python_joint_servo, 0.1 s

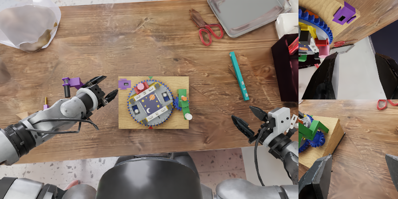R joints -35 -105 110 -14 102 -56 35, 199 -268 142, 76 46 -45, 39 -89 -25, 65. L joints -118 87 -133 -31 104 -7 -4, 301 114 156, 59 -47 -65, 76 60 26, 45. Camera 106 9 737, 24 -1 -97, -5 -100 0
right.servo_j([-0.605, -1.840, 1.922, -0.253, 1.772, -0.970, 0.606])
right.gripper.move(0.065)
left.servo_j([-2.063, 1.516, -2.318, -0.536, 1.809, -0.120, -0.062])
left.gripper.move(0.045)

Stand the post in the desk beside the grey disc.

right.gripper.move(0.067)
left.servo_j([-1.983, 1.557, -2.309, -0.585, 1.730, 0.002, -0.190])
left.gripper.move(0.046)
